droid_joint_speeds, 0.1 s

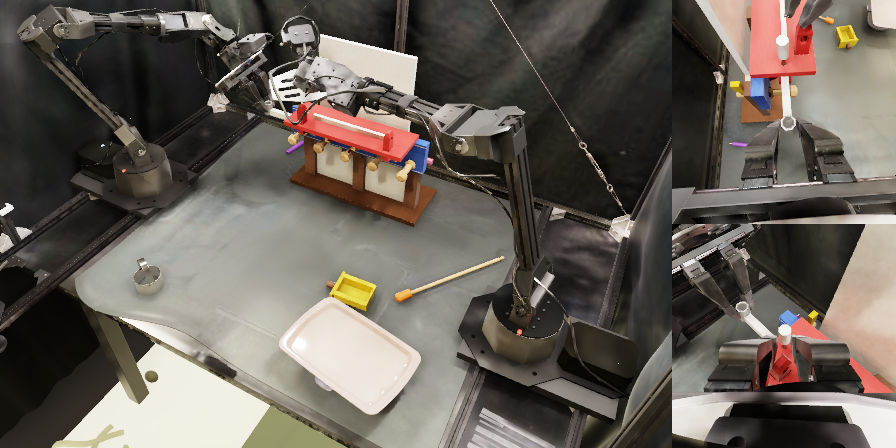R joints -9 21 -22 -38 52 49, 184 113 283, 57 56 -61, 71 -70 3, 12. L joints 62 -26 38 -44 59 78, 201 221 219, 2 -70 -72, -100 -1 -1, 19. Camera -682 -461 855, 64 36 -68, 49 -87 0

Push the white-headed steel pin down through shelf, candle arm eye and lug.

[-0.18, 0.08, -0.32, 0.75, -0.01, -0.94, 1.00, 0.00, 0.00, 0.00, 0.00, 0.00, 0.00, 1.00]
